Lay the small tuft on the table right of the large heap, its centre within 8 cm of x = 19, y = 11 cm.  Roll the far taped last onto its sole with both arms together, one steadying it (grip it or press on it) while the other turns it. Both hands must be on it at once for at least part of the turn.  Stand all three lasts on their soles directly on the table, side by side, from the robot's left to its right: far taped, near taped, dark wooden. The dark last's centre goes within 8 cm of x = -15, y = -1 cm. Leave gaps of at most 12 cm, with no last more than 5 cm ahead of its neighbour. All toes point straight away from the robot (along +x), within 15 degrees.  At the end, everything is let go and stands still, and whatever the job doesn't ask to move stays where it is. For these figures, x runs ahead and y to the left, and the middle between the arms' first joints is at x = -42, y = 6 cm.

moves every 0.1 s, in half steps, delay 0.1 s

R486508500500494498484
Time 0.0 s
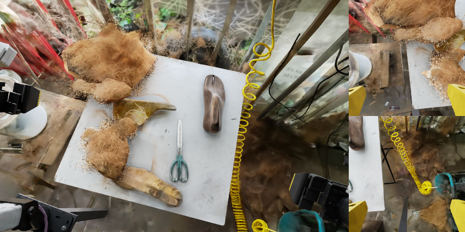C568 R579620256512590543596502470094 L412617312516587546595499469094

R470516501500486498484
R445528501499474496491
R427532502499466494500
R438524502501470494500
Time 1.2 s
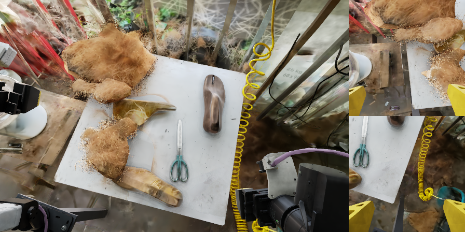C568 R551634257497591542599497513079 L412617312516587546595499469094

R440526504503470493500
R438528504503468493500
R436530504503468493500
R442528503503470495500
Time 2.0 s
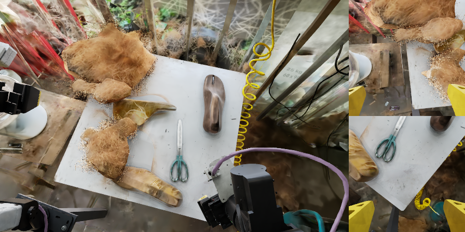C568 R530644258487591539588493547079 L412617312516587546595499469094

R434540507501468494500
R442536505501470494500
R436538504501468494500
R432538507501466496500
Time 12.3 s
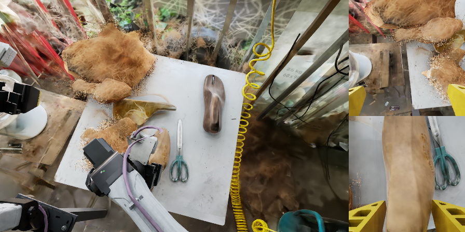C568 R484672276523593528594485471051 L412617312516587546595499469094

R498504500
R498504500
R498504500
R498504500
R498504500
R498504500
R498504500
R498518502498498498490
R498532502495496495490
R501542504493496493490
R502554502491494491490
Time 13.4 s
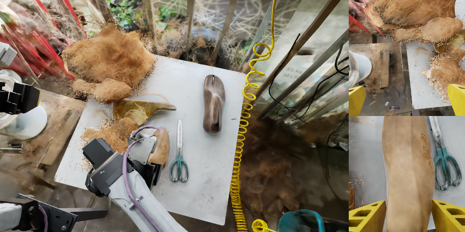C568 R483672276522593529595486471051 L412617312516587546595499469094

R504552501491496491490
R504546499491496491490
R508536497491498493490
R508532497491498493490
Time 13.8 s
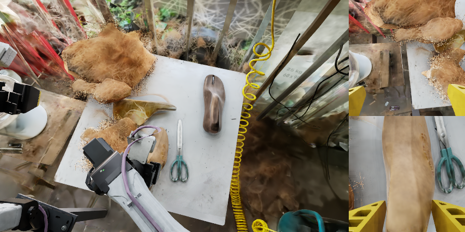C568 R482674277523593528595485472051 L412617312516587546595499469094

R508532497493498493525
R508532497493498493525
R507528495493498493522
R507528493491500495500
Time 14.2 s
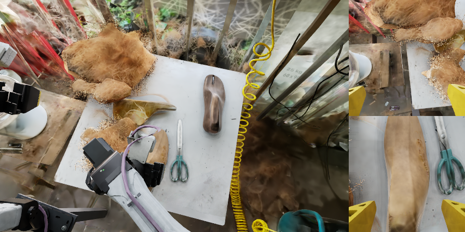C568 R483674278523593529595484473074 L412617312516587546595499469094

R507528493491500495500
R505522491493500497500
R495490485
R491460479
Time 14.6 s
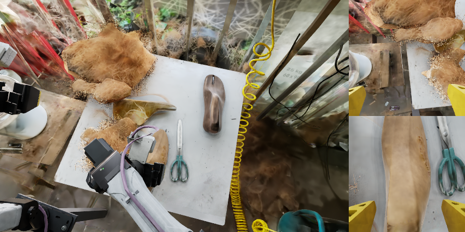C568 R483677277525593527595482474075 L412617312516587546595499469094

R507428495
R522406511498496502500
R549422529
R569444540496494499500
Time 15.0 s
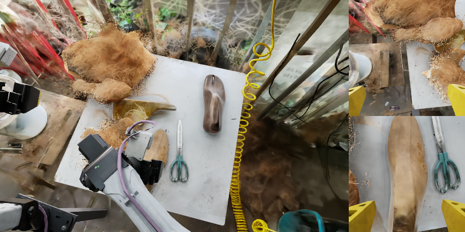C568 R482669279524593528595483475075 L412617312516587546595499469094

R581454548496492501500
R556458536499492504500
R544460537503488506500
R541464544506488509500
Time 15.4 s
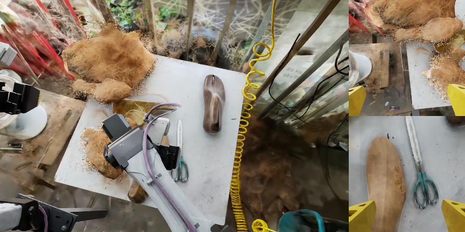C568 R495667287528593525595478476075 L412617312516587546595499469094

R549468555506488509500
R540470546506490509500
R544474550508490509500
R541478554508488511500
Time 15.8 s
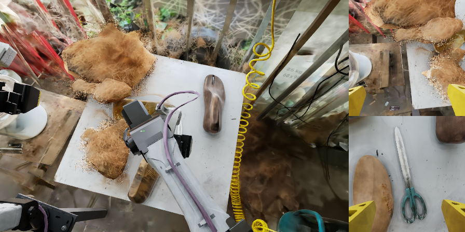C568 R504667294527593525595478480075 L412617312516587546595499469094

R544482562508488511500
R534482549508490511500
R539484553508490509500
R538490559506488509500
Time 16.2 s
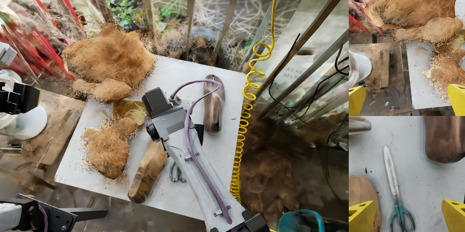C568 R512666302524593527596480483075 L412617312516587546595499469094

R543494568506488509500
R533500555503490508500
R539504554503490506500
R539504554503488506500
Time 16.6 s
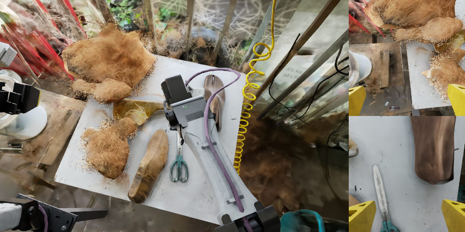C568 R521666310522593529597481485075 L412617312516587546595499469094

R543500564503488508500
R535498555503490508500
R534498547503490508500
R524498535501490506500
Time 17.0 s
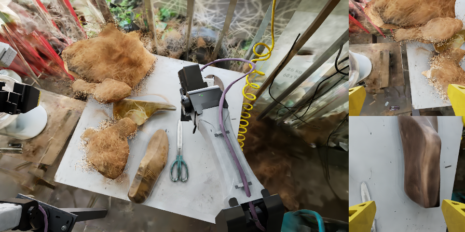C568 R528667318521593530598482489075 L412617312516587546595499469094

R520496533501490506500
R517496530501492506500
R516498524501494506500
R513500516499494506500
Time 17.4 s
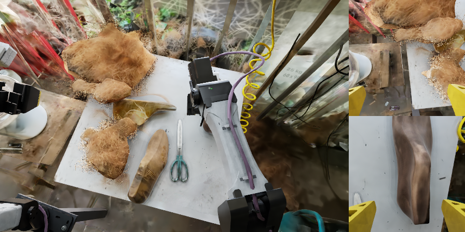C568 R532667323519593531598483492075 L412617312516587546595499469094

R508500515501496506500
R506498515501496506500
R508498515501496506500
R509498517501496506500
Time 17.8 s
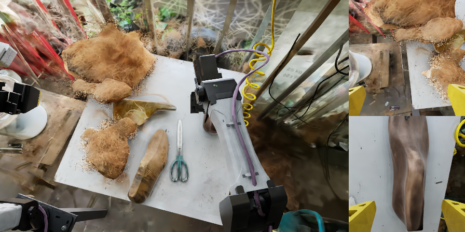C568 R534667325519593532598483494075 L412617312516587546595499469094

R508498513501498506500
R503498508501498506500
R499500504501498506500
R494498503501498506500
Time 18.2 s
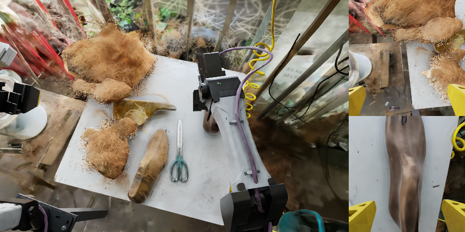C568 R536667327518593532598483494075 L412617312516587546595499469094

R494498503501500506500
R495498505501500506500
R497498505
R499498504
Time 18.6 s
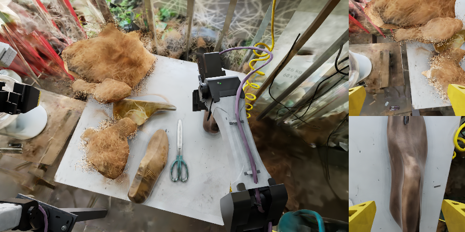C568 R536667327517593532599484495075 L412617312516587546595499469094

hold
hold
hold
hold
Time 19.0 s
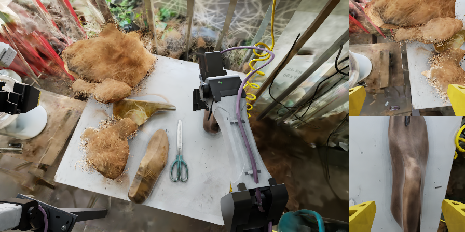C568 R536667327516593532599485495075 L412617312516587546595499469094

hold
R503518506
R506536511500502500500
R509554517502504502500
R511568518
R511566518
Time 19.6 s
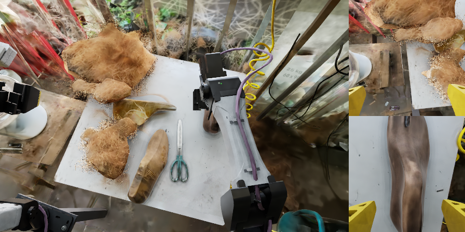C568 R536671328516593532599485494075 L412617312516587546595499469094

R507556521
R505534515
R502518510
R499510504502502500460
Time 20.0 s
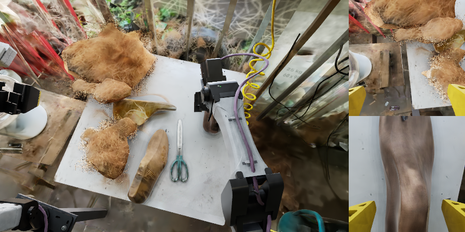C568 R538678331516593532599486493075 L412617312516587546595499469094

R498508502502500500460
R500510500500500500460
R498510500500500500460
R498510500500500502460
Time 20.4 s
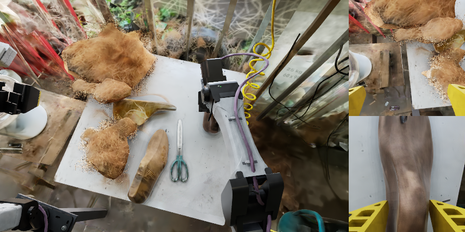C568 R538678331516593532599486493045 L412617312516587546595499469094

R498510500500500502460
R498500500
R498492500
R499460496
R499428492
R492424463500504500490
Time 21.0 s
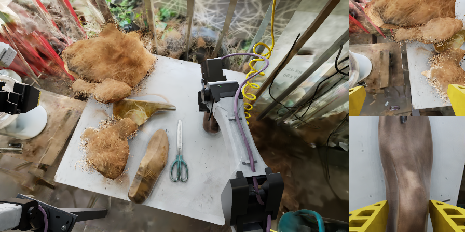C568 R538678331516594531599486493045 L412617312516587546595499469094

R486424437504506499490
R484424424508508499490
R482424412510510498490
R475428421516510497490
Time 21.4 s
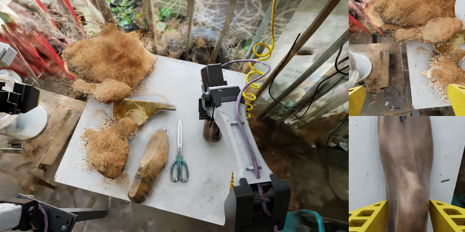C568 R538677320516596524599486491045 L412617312516587546595499469094

R474432427520510499490
R483430458522508498490
R486432462522508497490
R487434458524510496490
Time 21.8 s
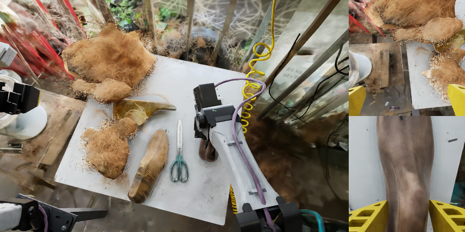C568 R534677305516596521598486489045 L412617312516587546595499469094

R484436440524512496490
R486432454522508497490
R486434454522510497490
R487438456524510496490
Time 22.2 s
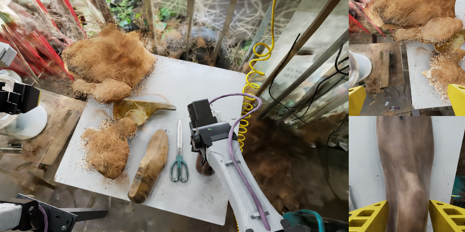C568 R531677294517596521598486486045 L412617312516587546595499469094

R488442439524512496490
R491438459522510497490
R490440461522510497490
R491444459524512496490
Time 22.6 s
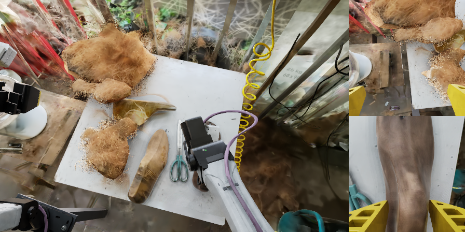C568 R529677283518596520597485483045 L412617312516587546595499469094

R491450443521512495490
R492450453520510497490
R496450464519510495490
R500452474519510495490
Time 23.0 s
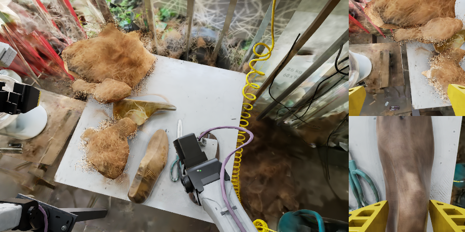C568 R526677272518596521597486480045 L412617312516587546595499469094

R500454474519510495490
R500454478519508495490
R504454485519508495490
R507456491517506495490
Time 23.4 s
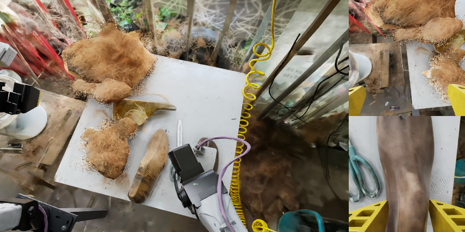C568 R524676267519596522596486477045 L412617312516587546595499469094

R507456493517506493490
R507458491517506493490
R507458491517504493490
R509458491515504494490
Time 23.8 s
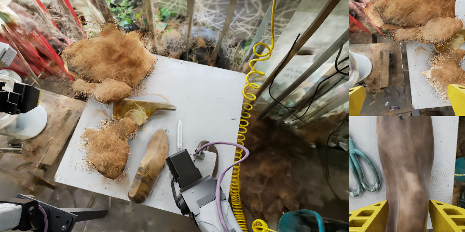C568 R523676264519596522596487475045 L412617312516587546595499469094

R510458496515504494490
R511458502515504494490
R511460506517502493490
R511460508517502493490
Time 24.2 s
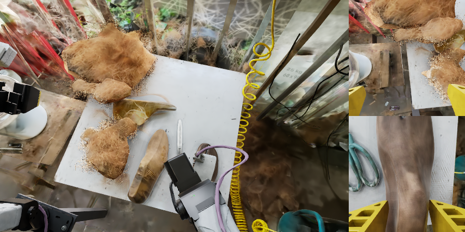C568 R523676262519596522596487474045 L412617312516587546595499469094

R511460508517502493490
R510458511517502493490
R510462511515500494490
R509474509509500494490
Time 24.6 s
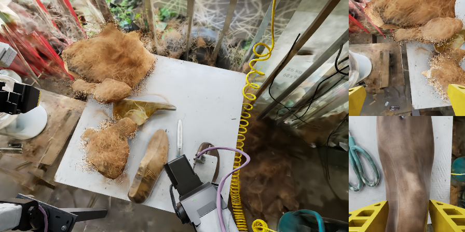C568 R524673262520595525596487474045 L412617312516587546595499469094

R505486507506500497490
R501492508
R497494509
R495494507
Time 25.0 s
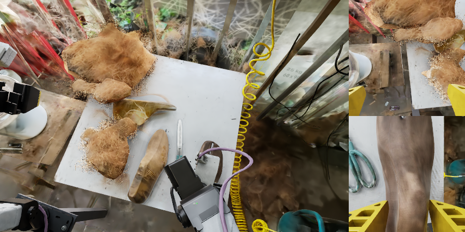C568 R525672262523594527595485473045 L412617312516587546595499469094

R495494507
R497496505
R498498502
hold
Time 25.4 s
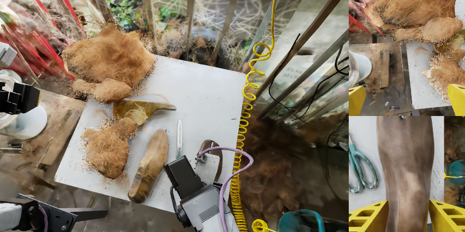C568 R525671263522593528595485473045 L412617312516587546595499469094

hold
R498516498496500501490
R496534499492502499490
R493546497490502500490
R491560495488502500490
R493552493488502500490
R494542491490502502490
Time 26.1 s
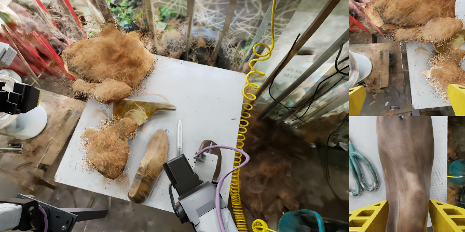C568 R524674264523594527595484473045 L412617312516587546595499469094

R498534486490502502490
R499530484490502502490
R499532482490502502531
R499532482490502502531
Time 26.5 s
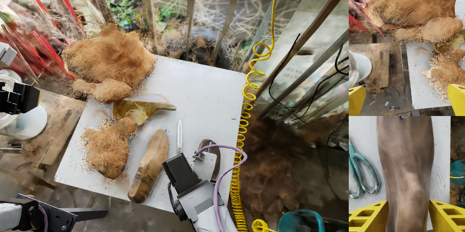C568 R524675264523594527595485473046 L412617312516587546595499469094

R499528484490502502527
R501528480490500500500
R503524479488500500500
R499516484492500499500
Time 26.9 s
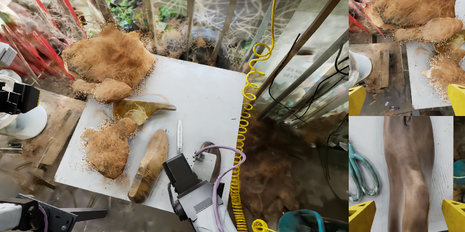C568 R524677264523594526595485472075 L412617312516587546595499469094

R494486487
R492460485
R479426483500494498493
R465396485508490497493
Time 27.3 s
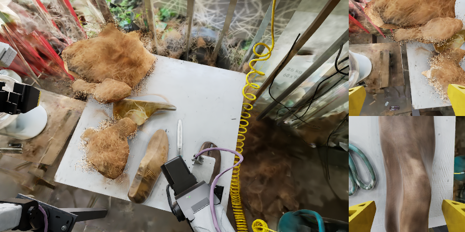C568 R523677262523595523595483473073 L412617312516587546595499469094

R452404491517480491500
R450428494521474482500
R457456499522470474500
R457466509526470474500
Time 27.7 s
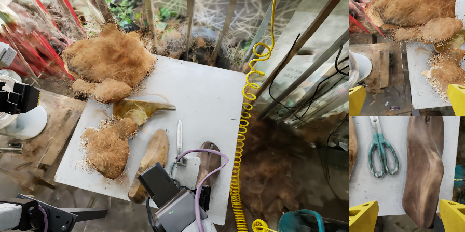C568 R513666260522592531597482484068 L412617312516587546595499469094

R455466519530470473500
R449466524532466473500
R442462530534464474500
R440458532535464476500
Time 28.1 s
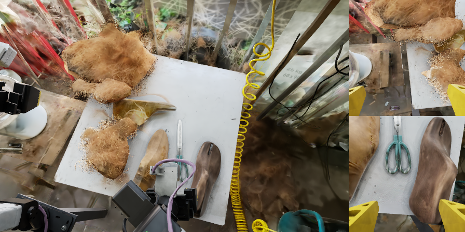C568 R504665258526586544596471500068 L412617312516587546595499469094

R439454534537464476500
R437454534537464476500
R436452532537464476500
R434452531537464476500
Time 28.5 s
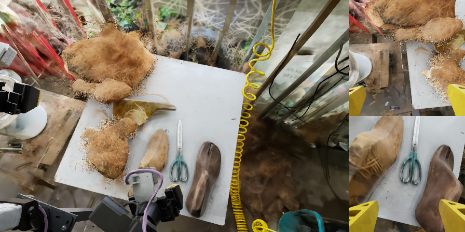C568 R494663260524577560591460514068 L412617312516587546595499469094

R434452531537462476500
R430450531537462478500
R430452529537462478500
R427456528537464478500
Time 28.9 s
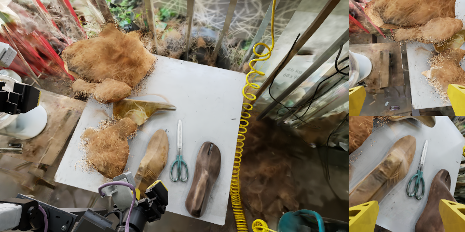C568 R484660261518566573581448527068 L412617312516587546595499469094

R429462526537464476500
R431468523536464474500
R433476523536464474500
R430478521535464476500
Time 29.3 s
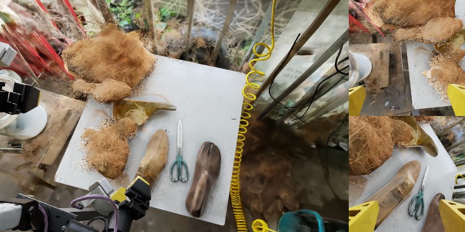C568 R473657263508554584569436534068 L412617312516587546595499469094

R427488524535464478500
R427492524533466480500
R443490521528474487500
R457490525523482492500
